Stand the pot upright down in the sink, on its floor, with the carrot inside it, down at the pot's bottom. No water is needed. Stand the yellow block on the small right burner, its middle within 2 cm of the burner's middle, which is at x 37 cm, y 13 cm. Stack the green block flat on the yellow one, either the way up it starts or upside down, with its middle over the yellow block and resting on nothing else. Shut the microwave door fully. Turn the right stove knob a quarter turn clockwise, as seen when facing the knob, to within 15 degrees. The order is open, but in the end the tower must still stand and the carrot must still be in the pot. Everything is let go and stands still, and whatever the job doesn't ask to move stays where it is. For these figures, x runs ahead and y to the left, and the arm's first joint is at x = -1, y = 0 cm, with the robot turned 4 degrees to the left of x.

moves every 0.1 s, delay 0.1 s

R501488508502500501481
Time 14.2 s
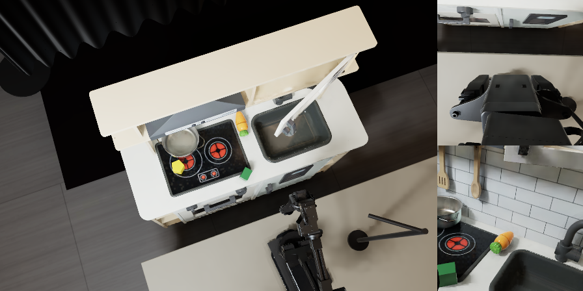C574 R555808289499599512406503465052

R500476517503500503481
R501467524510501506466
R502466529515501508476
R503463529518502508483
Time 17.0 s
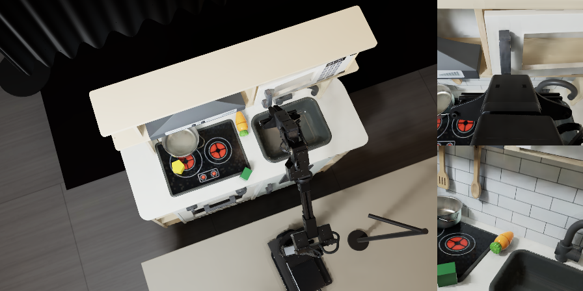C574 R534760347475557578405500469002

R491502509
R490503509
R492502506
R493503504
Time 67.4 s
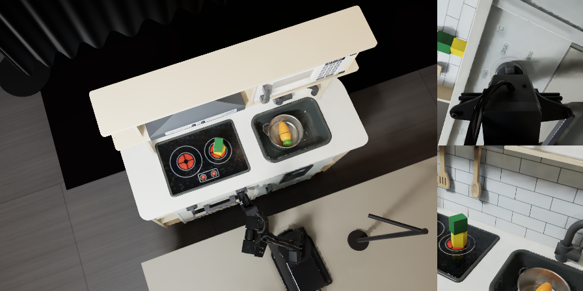C574 R519855306466512593470405502011

R501501500482507552490
R502501500482507550490
R501501500483507548490
R501502500490504527490
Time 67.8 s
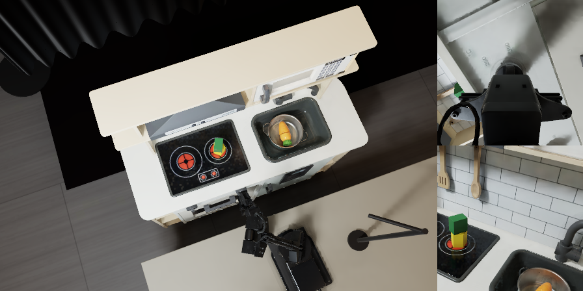C574 R519854306466511593553420529011

R501502500497501506490
R501502500
R501502500
R501502500
R500502500
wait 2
R501502500499500499518
R501501500499500500518
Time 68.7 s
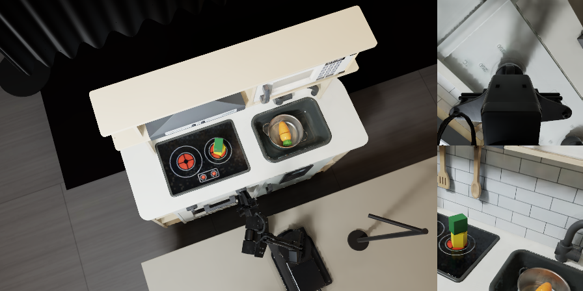C574 R519855306466512593558424531014

R500501500500500500514
R499497500
R499497500
R500498500
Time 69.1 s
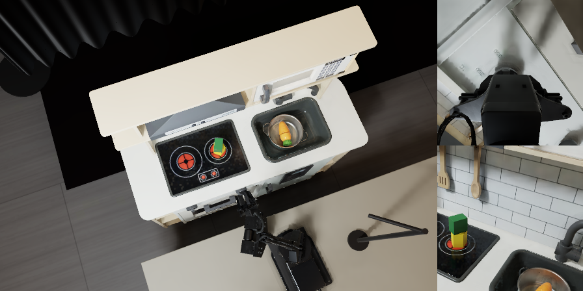C574 R520856306467515593557424532028

hold
R502498494501499500512
R504497489501499500512
R502497489500498499507
R501497490500498499513
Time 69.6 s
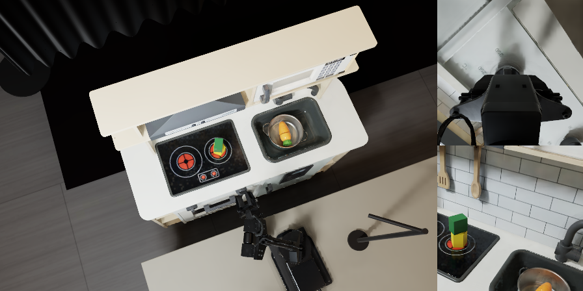C574 R520856304468513594558425531039

R502497491500499500512
R501497491500498500507
R501498491
R502498492
